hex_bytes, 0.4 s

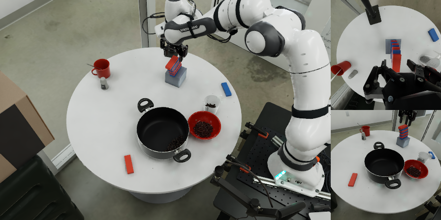R 50 1036 1036, 0 100 0, 88 0 -47, 75. Camera 1243, 1 82 57, 100 -1 0

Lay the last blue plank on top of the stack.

8D4A4F77880880468500B
